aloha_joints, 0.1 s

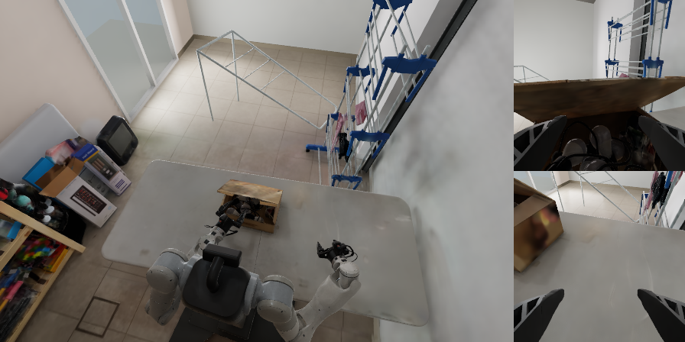R joints -104 -71 139 -112 -13 38 79, 352 -412 172, 74 30 -60, 37 -93 -1, 82. L joints 116 -77 -74 -128 -4 9 3, 417 73 235, 95 -33 -2, -33 -95 1, 82. Camera -139 -166 1412, 56 14 -82, 24 -97 0
[2.023, -1.340, -1.286, -2.232, -0.071, 0.161, 0.045, 1.00, -1.818, -1.234, 2.432, -1.963, -0.230, 0.666, 1.370, 1.00]

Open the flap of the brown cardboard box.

[1.965, -1.364, -1.266, -2.205, -0.042, 0.199, 0.064, 1.00, -1.818, -1.234, 2.432, -1.963, -0.230, 0.666, 1.370, 1.00]
